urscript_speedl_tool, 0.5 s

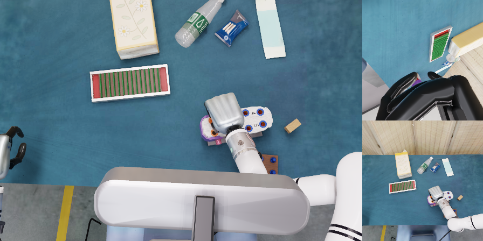R 87 1003 193, -45 88 -14, -31 -1 95, 13, tips -20 105 107, -41 117 136, -43 79 92, -54 79 74, -68 84 61. L -414 931 125, 62 67 40, -6 -47 88, 15, tips 28 98 114, 53 114 133, 49 78 87, 63 78 74, 72 83 55. Camera 1117, 0 98 19, 100 0 0

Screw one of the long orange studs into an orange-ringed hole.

speedl(in_tool([0.000, -0.001, 0.000, -0.13, 0.00, 0.24]), a=5) # right
rq_move(181) # right
set_thumb([-0.003, -0.003, 0.008]) # right
set_index([-0.001, 0.009, 0.003]) # right
set_middle([0.000, 0.000, 0.000]) # right
set_ring([0.000, 0.000, 0.000]) # right
set_little([0.000, 0.000, 0.000]) # right
speedl(in_tool([0.000, 0.000, 0.000, 0.00, 0.00, 0.00]), a=5) # left
rq_move(209) # left
set_thumb([0.001, -0.001, 0.002]) # left
set_index([0.000, 0.000, 0.000]) # left
set_middle([0.000, 0.000, 0.000]) # left
set_ring([0.000, 0.000, 0.000]) # left
set_little([0.000, 0.000, 0.000]) # left
